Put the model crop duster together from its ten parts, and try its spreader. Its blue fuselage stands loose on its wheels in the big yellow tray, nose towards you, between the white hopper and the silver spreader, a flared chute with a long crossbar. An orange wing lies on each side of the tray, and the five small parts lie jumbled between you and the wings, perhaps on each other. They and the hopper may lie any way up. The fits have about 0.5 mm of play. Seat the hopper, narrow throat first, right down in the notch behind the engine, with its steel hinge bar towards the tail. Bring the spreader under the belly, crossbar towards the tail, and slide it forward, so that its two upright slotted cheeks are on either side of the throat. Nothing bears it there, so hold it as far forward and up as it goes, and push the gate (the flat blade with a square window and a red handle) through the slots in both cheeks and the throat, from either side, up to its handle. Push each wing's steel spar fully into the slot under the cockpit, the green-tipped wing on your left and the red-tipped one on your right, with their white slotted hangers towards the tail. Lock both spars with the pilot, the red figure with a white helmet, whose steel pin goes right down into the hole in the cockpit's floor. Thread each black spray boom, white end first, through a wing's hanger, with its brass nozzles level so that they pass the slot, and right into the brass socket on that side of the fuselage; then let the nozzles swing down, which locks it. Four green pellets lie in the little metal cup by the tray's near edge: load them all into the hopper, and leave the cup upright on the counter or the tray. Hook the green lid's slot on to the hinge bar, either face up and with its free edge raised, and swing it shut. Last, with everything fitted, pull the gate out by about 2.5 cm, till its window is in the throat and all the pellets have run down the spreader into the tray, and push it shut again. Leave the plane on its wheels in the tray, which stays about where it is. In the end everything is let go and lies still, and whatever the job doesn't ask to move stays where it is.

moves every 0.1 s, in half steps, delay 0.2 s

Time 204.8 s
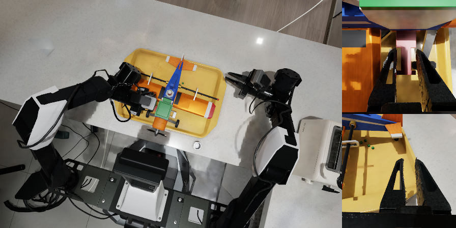C585 R553680301415520548549500587013 L484693271560577477466499406021

L464422520
L455416523
L455418523
L473448515
L490478509
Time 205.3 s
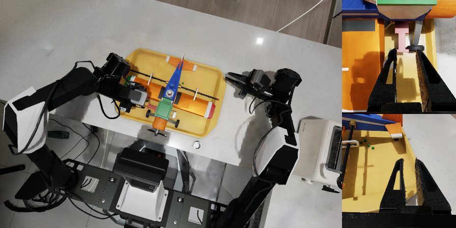C585 R553680301415520548549500587013 L476677274559577477466498406021

L498498501
hold
hold
hold
hold
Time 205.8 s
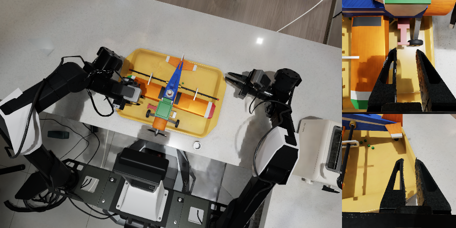C585 R553680301415520548549500587013 L475674275560577478467500406021

hold
hold
hold
hold
hold
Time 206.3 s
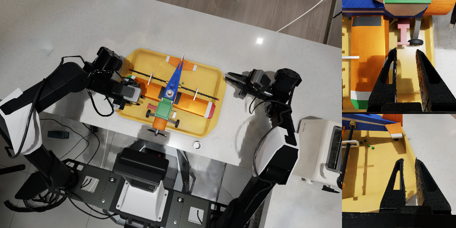C585 R553680301415520548549500587013 L475674275560577478466500406021

hold
hold
hold
hold
hold
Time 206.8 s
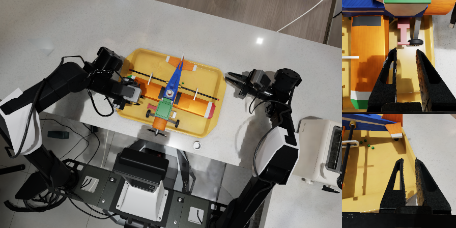C585 R553680301415520548549500587013 L475674275560577478466500406021

done
